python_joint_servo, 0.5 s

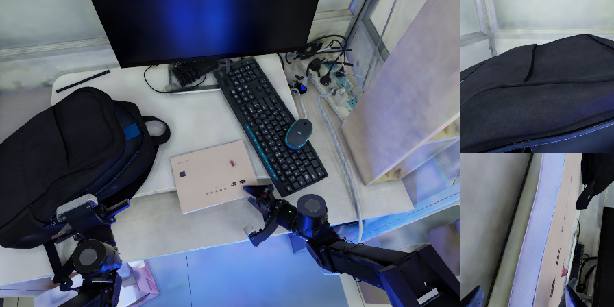R joints 16 116 45 50 -25 -100, 448 -113 70, 69 62 -36, 27 24 93, 58. L joints -14 117 46 73 -31 1, 503 280 148, 95 32 -2, 32 -95 0, 0. Camera 226 -8 807, 43 -9 -90, -19 -98 1
right.servo_j([0.276, 2.024, 0.780, 0.873, -0.441, -1.753])
right.gripper.move(0.058)
left.servo_j([-0.236, 2.043, 0.807, 1.267, -0.544, 0.018])
left.gripper.move(0.000)

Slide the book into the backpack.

right.servo_j([0.291, 2.049, 0.824, 0.853, -0.417, -1.741])
right.gripper.move(0.000)
left.servo_j([-0.222, 2.018, 0.859, 1.186, -0.540, -0.002])
